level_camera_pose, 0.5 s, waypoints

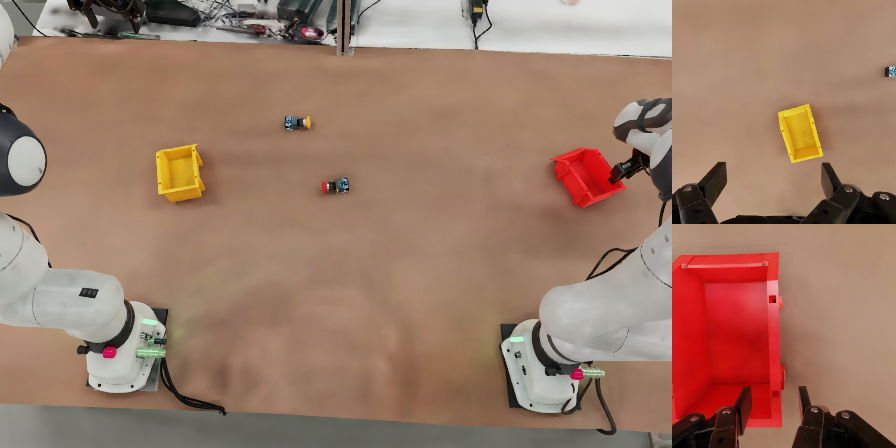R 799 1113 621, 0 100 0, 92 0 38, 46. L -480 749 789, -5 100 -7, 100 5 -8, 87. Camera 1200, 0 92 39, 100 0 0
R700778405500600500592500538046 L380687447495600493600505492087

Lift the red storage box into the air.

R700787406500600500592500539003
